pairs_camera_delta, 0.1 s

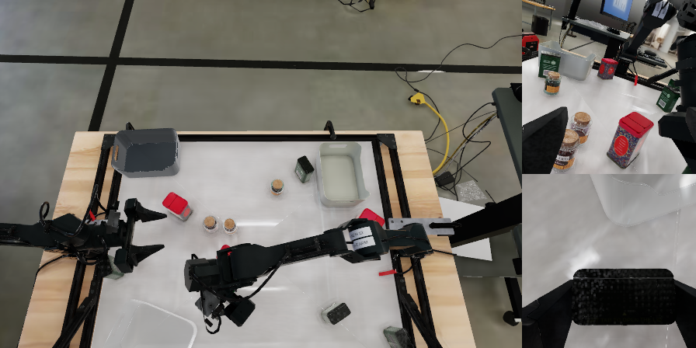R -121 332 792, -35 70 62, -76 -60 24, 58. L -247 141 761, 99 -7 11, 13 76 -64, 80. Camera 931, 2 -40 -92

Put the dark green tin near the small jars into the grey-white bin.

R: position x=+1 y=-1 z=-3 rotation rx=+0.0 ry=-0.1 rz=+0.0 grip=-11
